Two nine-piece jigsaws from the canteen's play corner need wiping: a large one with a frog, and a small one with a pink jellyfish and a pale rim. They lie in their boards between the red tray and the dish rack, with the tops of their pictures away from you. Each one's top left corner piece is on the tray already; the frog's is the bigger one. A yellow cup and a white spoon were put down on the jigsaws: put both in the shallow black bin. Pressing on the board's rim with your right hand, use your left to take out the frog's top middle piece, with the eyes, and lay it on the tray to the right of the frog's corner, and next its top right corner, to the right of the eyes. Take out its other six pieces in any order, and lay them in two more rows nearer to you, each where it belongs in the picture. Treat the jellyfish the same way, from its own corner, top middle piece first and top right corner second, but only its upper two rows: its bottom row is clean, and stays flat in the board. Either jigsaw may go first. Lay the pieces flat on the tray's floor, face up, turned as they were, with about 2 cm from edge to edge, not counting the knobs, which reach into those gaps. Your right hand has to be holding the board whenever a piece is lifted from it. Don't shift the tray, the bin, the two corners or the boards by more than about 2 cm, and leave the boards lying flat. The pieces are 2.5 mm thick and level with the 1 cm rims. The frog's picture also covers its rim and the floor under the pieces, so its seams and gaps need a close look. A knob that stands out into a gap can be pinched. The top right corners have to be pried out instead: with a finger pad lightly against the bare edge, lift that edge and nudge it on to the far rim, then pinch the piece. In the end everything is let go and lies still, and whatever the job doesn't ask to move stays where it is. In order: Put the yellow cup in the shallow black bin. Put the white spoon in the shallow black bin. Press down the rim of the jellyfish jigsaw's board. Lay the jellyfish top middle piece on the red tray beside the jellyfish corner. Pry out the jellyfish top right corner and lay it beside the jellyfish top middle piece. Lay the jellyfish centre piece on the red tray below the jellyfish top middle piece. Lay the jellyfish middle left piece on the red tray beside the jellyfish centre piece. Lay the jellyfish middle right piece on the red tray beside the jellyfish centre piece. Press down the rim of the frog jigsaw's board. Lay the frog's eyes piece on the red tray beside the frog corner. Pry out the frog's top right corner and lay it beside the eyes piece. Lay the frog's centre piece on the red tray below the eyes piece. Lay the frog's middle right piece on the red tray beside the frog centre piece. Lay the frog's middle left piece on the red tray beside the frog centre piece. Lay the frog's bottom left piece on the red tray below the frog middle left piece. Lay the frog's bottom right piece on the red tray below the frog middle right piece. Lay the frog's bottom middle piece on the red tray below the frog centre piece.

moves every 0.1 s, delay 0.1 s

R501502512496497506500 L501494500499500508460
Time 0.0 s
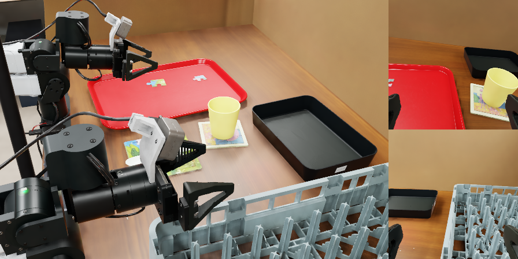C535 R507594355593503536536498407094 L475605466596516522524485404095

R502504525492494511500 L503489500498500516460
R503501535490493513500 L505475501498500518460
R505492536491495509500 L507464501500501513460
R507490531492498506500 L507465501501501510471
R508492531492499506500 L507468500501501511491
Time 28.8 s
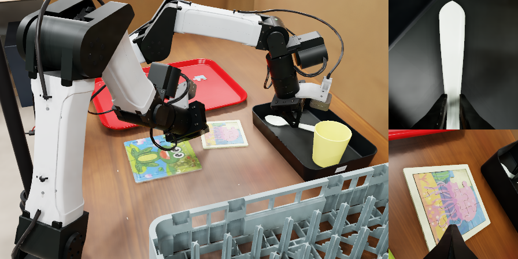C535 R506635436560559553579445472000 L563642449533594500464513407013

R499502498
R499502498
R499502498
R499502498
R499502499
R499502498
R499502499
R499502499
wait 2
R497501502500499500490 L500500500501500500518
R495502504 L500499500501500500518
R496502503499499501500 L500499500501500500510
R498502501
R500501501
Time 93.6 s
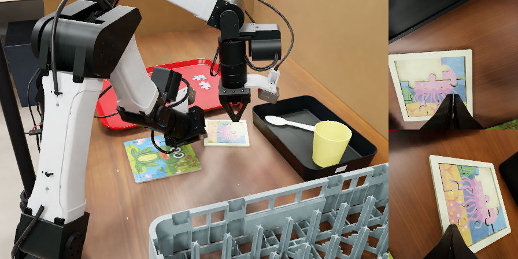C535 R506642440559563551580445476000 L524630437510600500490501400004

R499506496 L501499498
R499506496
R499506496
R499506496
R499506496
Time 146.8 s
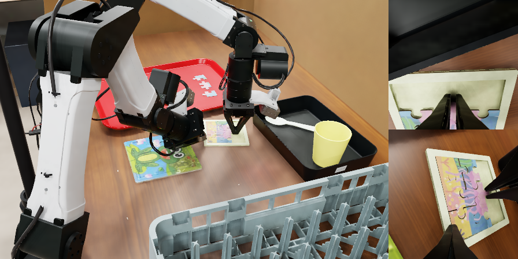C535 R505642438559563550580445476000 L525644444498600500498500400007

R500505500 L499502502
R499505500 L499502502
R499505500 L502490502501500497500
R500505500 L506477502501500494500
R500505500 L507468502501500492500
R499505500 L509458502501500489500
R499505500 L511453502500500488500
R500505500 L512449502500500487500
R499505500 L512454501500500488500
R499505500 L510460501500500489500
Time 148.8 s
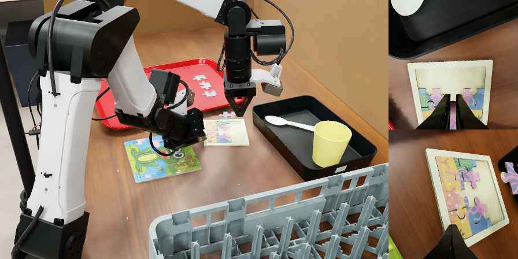C535 R505642438559563550580445476000 L527631444508600500498500400007

R499505500 L502499500
R500505500 L502499500
R500505500 L502499500
R499505500
R499505500
R499505500
R500505500
R500505500 L496496512500498500500
R499505500 L491493523501496501500
R499505500 L486492535501494501500
R500505500 L479496541501495503500
R500505500 L475503538501496505500
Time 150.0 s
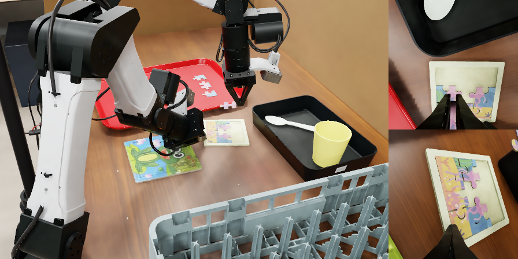C535 R505642438559563550580445476000 L527627452512599501504500400007

R499505500 L474508537501497505500
R499505500 L473510537500498505500
R499505500 L475509535500499504500
R500505500 L476508536500498504500
R500505500 L477508535500498504500
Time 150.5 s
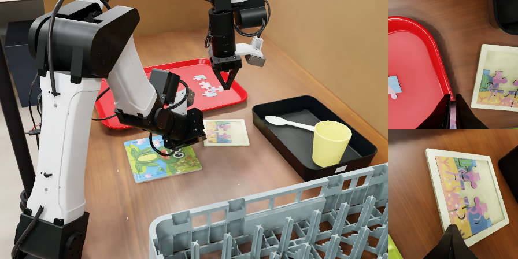C535 R505642438559563550580445476000 L519626470510599503513502401007

R499505500 L478509533500499504500
R499505500 L477509534499499504500
R499505500 L476509534499499504500
R500505500 L476509533499499504500
R500505500 L476514532499499504500
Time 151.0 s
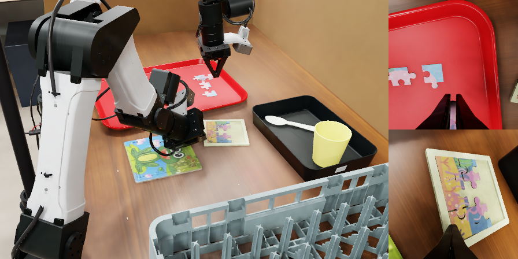C535 R505642438559563550580445476000 L514626485509599504519503402007

R499505500 L477519531499499504500
R499505500 L477522531499499504500
R500505500 L478526526498498504500
R500505500 L479529520498497505500
R499505500 L482528510497498506500
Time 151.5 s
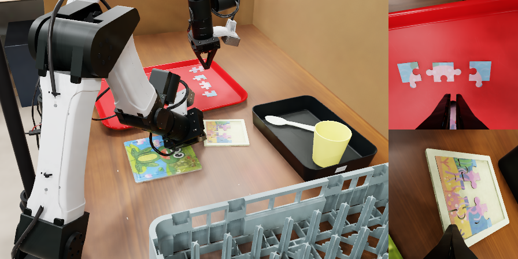C535 R505642438559563550580445476000 L508628502511599507526504404007

R499505500 L485532500495500508500
R499505500 L486536494494501510500
R500505500 L486540492494502511500
R500505500 L486539492494501510500
R500505500 L487535492494501509500
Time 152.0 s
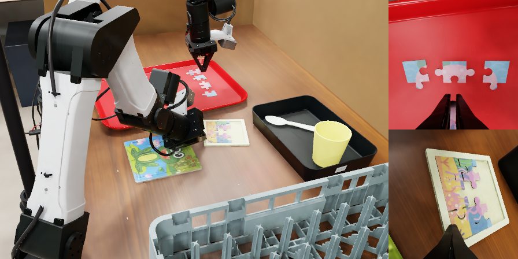C535 R505642438559563550580445476000 L506633503507600506527504404007

R499505500 L486533492494501509500
R499505500 L486534492494501510500
R499505500 L486533492494501509500
R500505500 L486531492495501509500
R500505500 L487528492495501508500
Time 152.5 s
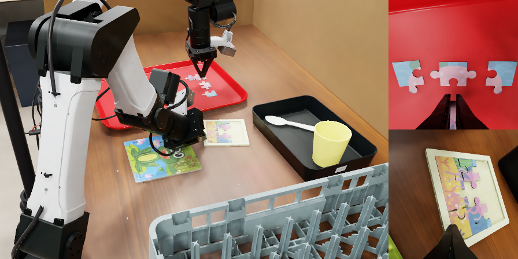C535 R505642438559563550580445476000 L506636503505600504527503404007

R499505500 L487527492495501508500
R499505500 L487527492495501508500
R499505500 L487525493495501507500
R500505500 L487524493496501507500
R499505500 L487524493496501507500
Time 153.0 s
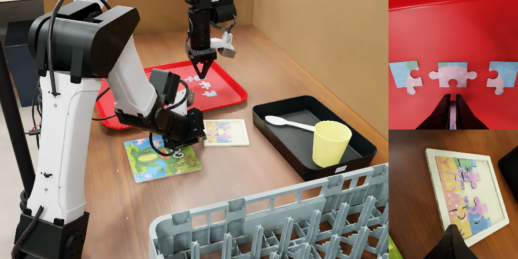C535 R505642438559563550580445476000 L505637503504600504527503404007

R499505500 L487524493496501507500
R500505500 L489521494496501506500
R500505500 L493513496497501504500
R499505500 L498504498
R499505500
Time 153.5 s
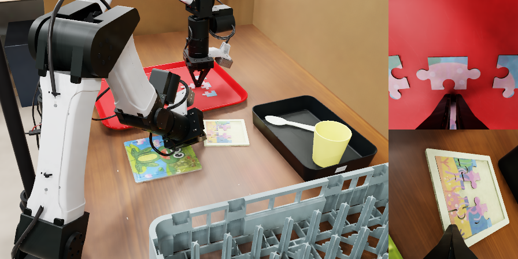C535 R505642438559563550580445476000 L502643501498600501525501403007

R499505500
R499505500
R500505500 L500502500
R499505500 L500504500
R499505500 L499505499499500501500
R500505500 L498505499
R499505500 L498504499499500501511
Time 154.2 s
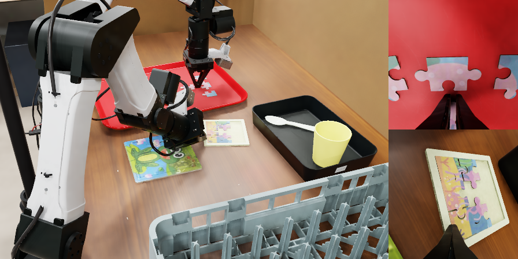C535 R505642438559563550580445476000 L502644501497600500525501403007

R499505500 L499502499499500501511
R500505500 L499502498499500501507
R499505500 L500502497
R499505500 L501502498
R499505500 L501502498
R500505500 L504490500501500497500
R499505500 L507477502503500494500
R499505500 L509467504505500491500
R500505500 L511458505506500489500
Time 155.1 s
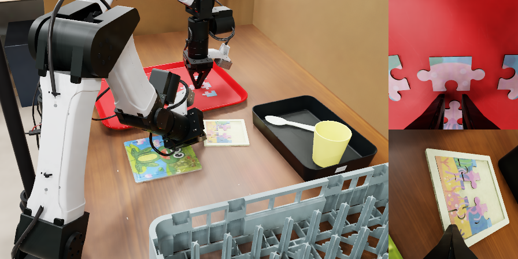C535 R505642438559563550580445476000 L502644502497600500526501403017

R500505500 L510454505506500488500
R499505500 L509456504506500489500
R499505500 L508467496505508492500
R500505500 L508475490504516495500
R500505500 L509480481503522496500
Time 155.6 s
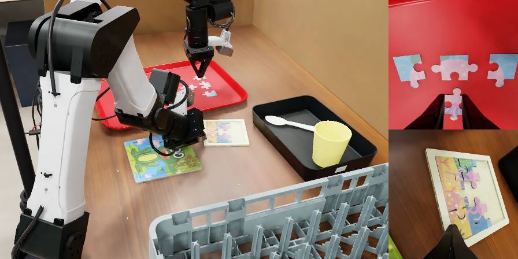C535 R505642438559563550580445476000 L504635502505600505521504402017

R499505500 L510481474503526497500
R499505500 L510480470503527497500
R500505500 L511480469503528496500
R499505500 L511480469503528496500
R499505500 L510481469503528496500
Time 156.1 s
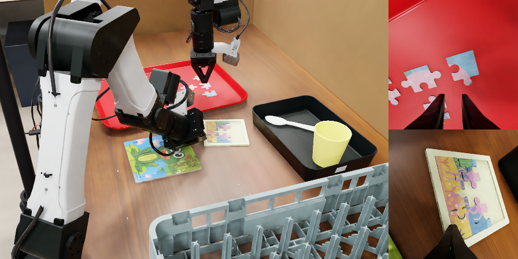C535 R505642438559563550580445476000 L508635492505600504488505401017

R499505500 L509481469503528496500
R499505500 L509481470502527497500
R499505500 L510480470502527496500
R499505500 L512480471502527496500
R499505500 L513480470502528496500
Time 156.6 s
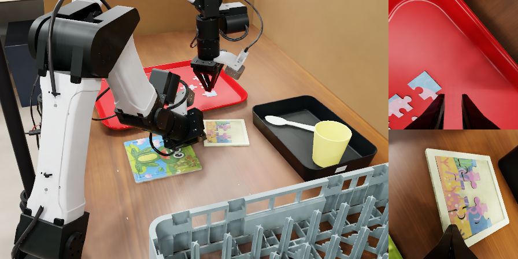C535 R505642438559563550580445476000 L510635480505600504455505411017

R499505500 L513480470502528495500
R499505500 L516480471502528495500
R499505500 L516480471502527495500
R499505500 L517481471502527495500
R499505500 L516484471502528496500
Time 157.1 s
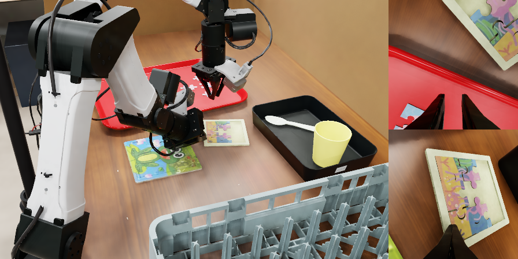C535 R505642438559563550580445476000 L513634469505600503429506430017

R499505500 L516486471501528496500
R499505500 L515490471501528497500
R499505500 L514496471501527498500
R499505500 L514499470501527499500
R500505500 L513502471501526499500
